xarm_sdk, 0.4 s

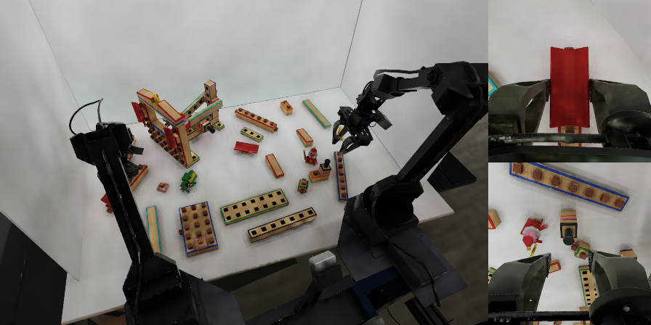R 250 -328 160, 5 26 -96, -98 21 1, 43. L 435 385 63, -31 34 -89, 70 72 3, 43. Camera -220 190 828, 60 -24 -76, -38 -92 -1
right.set_servo_cartesian([249.5, -327.9, 160.5, 179.5, 15.4, -102.1])
right.set_gripper_position(542)
left.set_servo_cartesian([435.0, 384.8, 63.4, 178.2, -27.7, 136.5])
left.set_gripper_position(544)

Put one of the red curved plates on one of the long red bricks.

right.set_servo_cartesian([249.5, -327.9, 160.5, 179.4, 15.4, -102.0])
left.set_servo_cartesian([429.5, 379.7, 46.0, 179.0, -29.0, 136.2])
left.set_gripper_position(0)
